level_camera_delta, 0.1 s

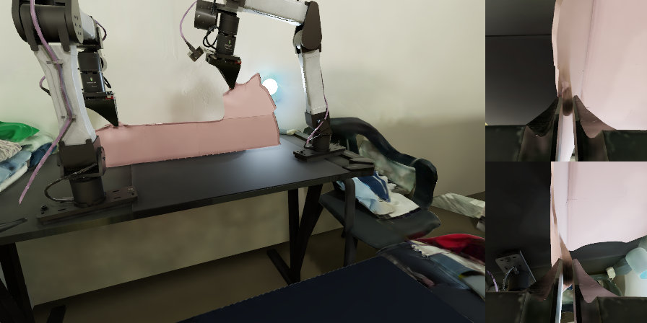R -41 55 891, -20 97 12, -35 -19 92, 9. L -396 159 786, 0 100 -3, -33 3 94, 9. Camera 312, 0 35 94, 100 0 0

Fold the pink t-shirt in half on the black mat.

R487496529502484501492 L491496527501502501491
